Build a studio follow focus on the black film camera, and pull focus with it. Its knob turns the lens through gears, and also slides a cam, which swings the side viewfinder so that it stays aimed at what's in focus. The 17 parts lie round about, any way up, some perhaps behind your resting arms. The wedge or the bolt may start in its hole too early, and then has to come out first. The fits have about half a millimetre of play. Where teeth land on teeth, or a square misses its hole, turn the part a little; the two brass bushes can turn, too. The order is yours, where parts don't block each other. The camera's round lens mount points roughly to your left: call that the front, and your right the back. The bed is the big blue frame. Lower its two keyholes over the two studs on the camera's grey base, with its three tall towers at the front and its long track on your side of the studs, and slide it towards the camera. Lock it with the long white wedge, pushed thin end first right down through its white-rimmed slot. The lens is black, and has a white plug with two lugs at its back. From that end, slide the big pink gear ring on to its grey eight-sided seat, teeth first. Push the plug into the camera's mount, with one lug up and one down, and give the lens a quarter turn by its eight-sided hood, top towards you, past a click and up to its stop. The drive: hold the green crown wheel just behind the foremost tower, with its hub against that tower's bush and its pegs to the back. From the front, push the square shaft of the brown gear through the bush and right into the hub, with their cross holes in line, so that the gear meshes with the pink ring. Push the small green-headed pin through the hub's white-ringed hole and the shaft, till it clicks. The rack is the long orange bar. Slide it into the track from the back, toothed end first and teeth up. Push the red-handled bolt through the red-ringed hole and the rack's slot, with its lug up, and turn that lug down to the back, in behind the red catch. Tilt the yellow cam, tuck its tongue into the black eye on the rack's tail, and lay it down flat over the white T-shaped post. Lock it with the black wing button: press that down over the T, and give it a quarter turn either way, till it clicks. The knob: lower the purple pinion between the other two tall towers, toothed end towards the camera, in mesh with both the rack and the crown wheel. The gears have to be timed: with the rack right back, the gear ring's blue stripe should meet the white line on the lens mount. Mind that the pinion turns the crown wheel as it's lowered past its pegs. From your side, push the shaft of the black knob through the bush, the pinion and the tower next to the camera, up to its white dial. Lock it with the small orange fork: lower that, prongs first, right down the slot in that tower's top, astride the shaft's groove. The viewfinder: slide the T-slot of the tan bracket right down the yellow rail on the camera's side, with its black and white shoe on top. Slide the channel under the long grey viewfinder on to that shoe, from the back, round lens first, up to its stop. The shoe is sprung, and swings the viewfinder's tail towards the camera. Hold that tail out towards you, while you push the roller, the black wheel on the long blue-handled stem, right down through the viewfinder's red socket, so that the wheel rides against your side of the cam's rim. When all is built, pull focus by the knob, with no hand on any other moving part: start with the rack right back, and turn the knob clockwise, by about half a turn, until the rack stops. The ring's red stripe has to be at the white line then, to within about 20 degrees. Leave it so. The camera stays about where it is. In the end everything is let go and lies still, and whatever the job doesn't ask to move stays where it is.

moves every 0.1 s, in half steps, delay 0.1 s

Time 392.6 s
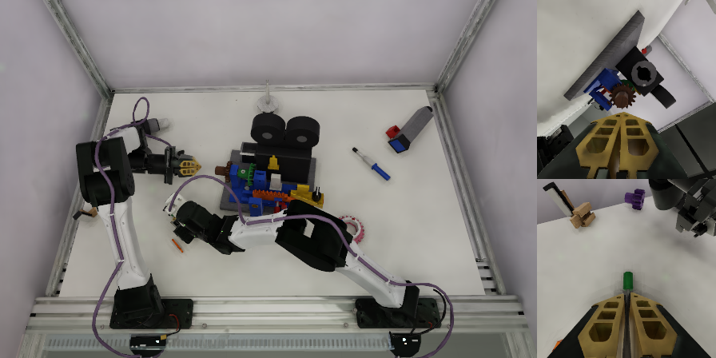C561 R434740356435559548558498582004 L455721379598521502513433573000

R492462503503500508497
R497492499
R502512499
R503514498
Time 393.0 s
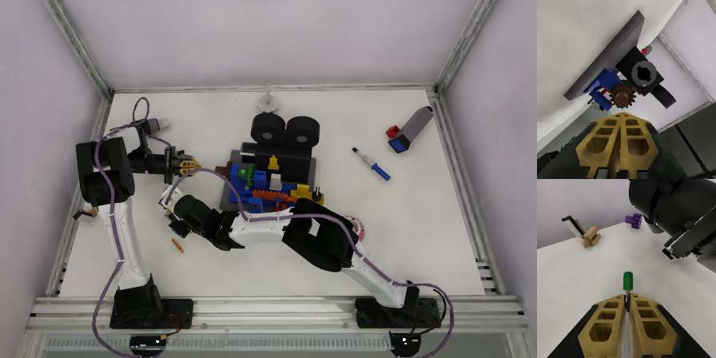C561 R432731357432554549558499582003 L455721379598521502513433573000

R503514498
R503514498
R503514498
R502514499
R502514499
R502514499
R502512499
R507494500514494496497
R512474504531488492497
R525452503546486489497
R534418504554484491497
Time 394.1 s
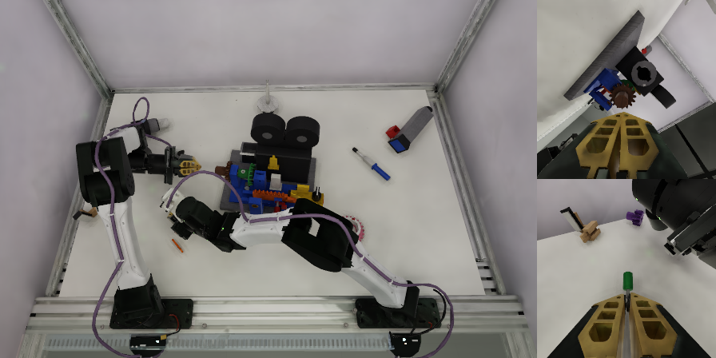C561 R434734356433555549555493583003 L455721379598521502513433573000

R537384505560482497497
R534364504564482499497
R526376511564480499497 L478504481499506513514
R521402517563480495497 L455508460499512524509
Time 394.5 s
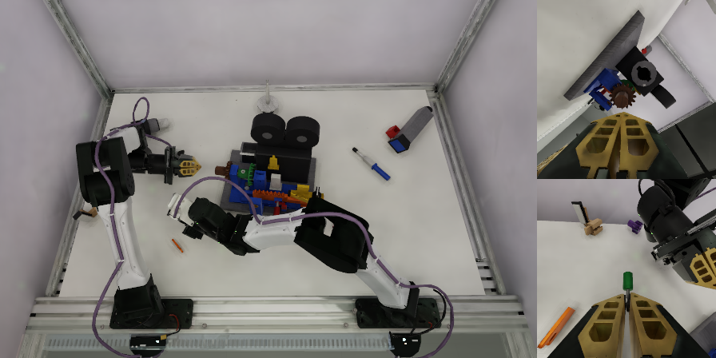C561 R441726355431548554545470584003 L455721379598521502513433573001

R513434516547486496497 L458508461499512524506
R510450515542488494497 L440494455503510527512
R506452513540488495497 L433476453507510529514
R507446515541488497497 L422464443509510532507
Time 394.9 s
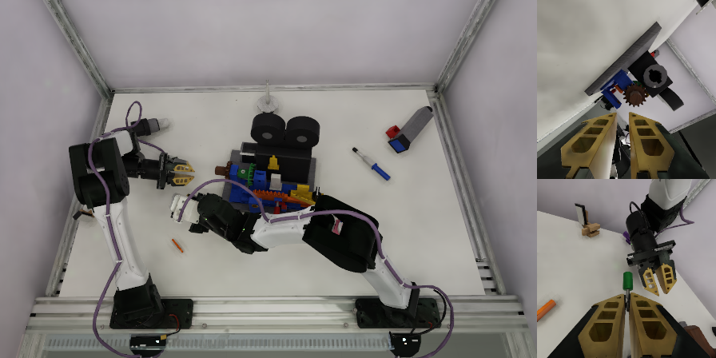C561 R443720358430541559537450579003 L449725375596529499519438576018

R503446512533490500497 L439466454509508528500
R507446515535488499497 L440456455514502525515
R509444513538488497497 L442450454517496522515
R509446511535488499497 L452454462518496520509
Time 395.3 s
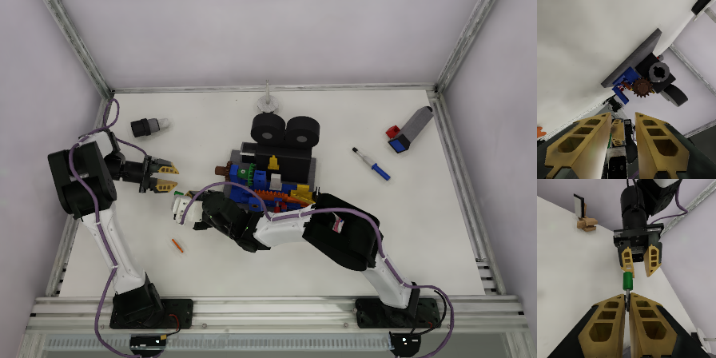C561 R445719361430536561531437572003 L439722370592538502525437573033

R506450506527490501497 L465446465525494517511
R501452502519492504497 L490448466526498514510
R499454498514492507497 L502450466528498513505
R501456497512494507497 L497452478530498514500
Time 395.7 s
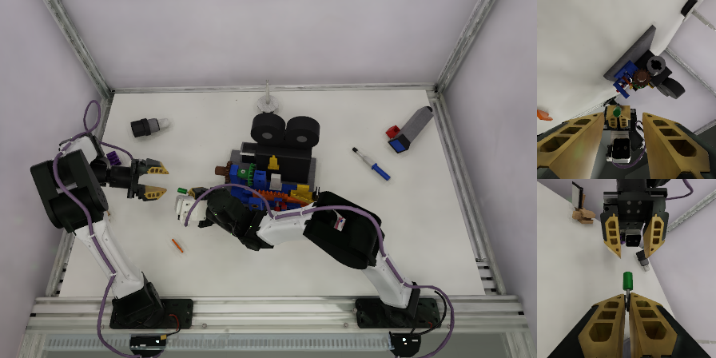C561 R447718363430533563526430566003 L435716364591542509524434571047

R501458497510494508497 L493464490529498512500
R501458497508494509497 L493472493525498510500
R498456497508494509497 L495476492523498509500
R497456495508494509497 L496476491520498509500
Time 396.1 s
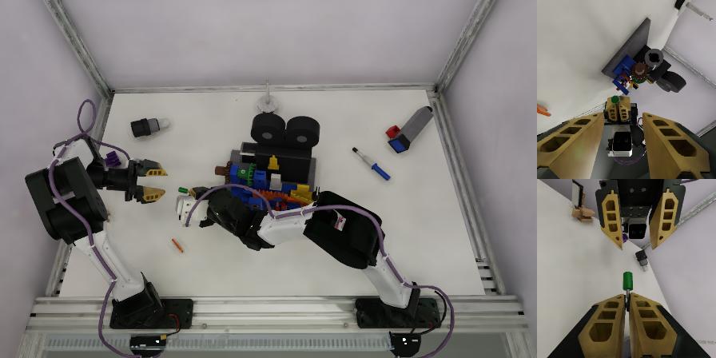C561 R447718363430533564525428565003 L436712360589543512525430567047

R497456495507494510497 L497472492521498510500
R497456495507494510497 L497472492520498509500
R495460496505496508497 L497474492520498509500
R496474498504498507497 L495478496519498507500
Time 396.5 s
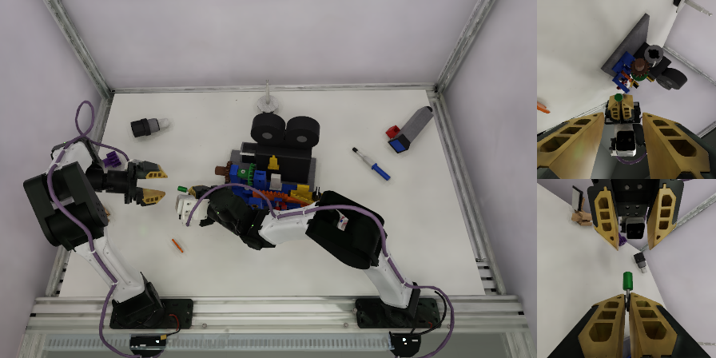C561 R447715363429530563526428564003 L437710358589544513525429565047

R499492498 L494480499519498507500
R499504498 L493482504517498508500
R501508497 L493484504516498506500
R499508498 L493484504516498506500
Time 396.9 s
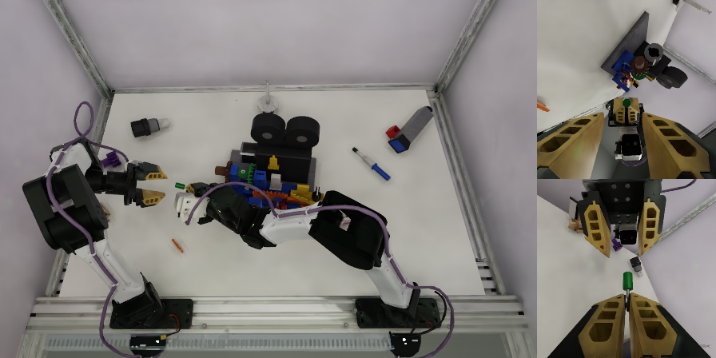C561 R447712363427527563528427563003 L437710357589544514525428565047

R500508500 L493484504516498506500
R500508500 L493486504515498505500
R499508498 L496492505509500503500
R499508498
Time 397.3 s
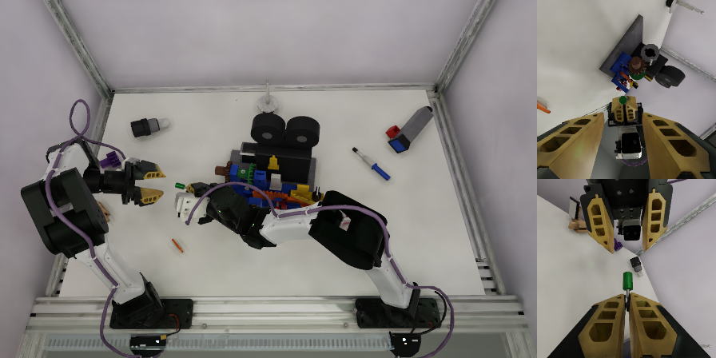C561 R447712363427527563528427563003 L436708358587545517526425561047

R500508500
R501508502
R501508502
R500508500
R500508500
R500506500 L504506507500496500500
R500506500 L509510513503494501500
